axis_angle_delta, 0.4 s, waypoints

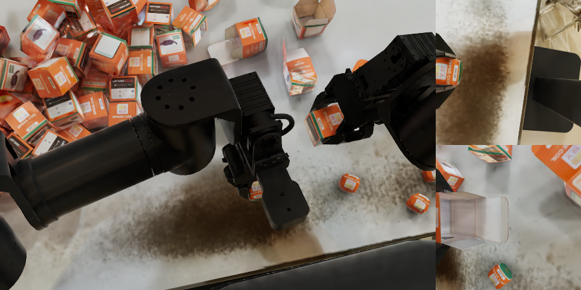R 366 -182 102, -4 38 -92, -99 -11 0, 47. L 292 -49 90, -26 -4 -97, -14 99 0, 28. Camera 164 41 828, 27 -6 -96, -20 -98 0

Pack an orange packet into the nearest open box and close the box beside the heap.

right position: -0.3 2.2 1.2; rotation: -0.02 -0.71 0.70 24.5; gripper: 0.4
left position: 0.6 0.8 2.6; rotation: -0.58 -0.66 -0.49 0.9; gripper: 0.0
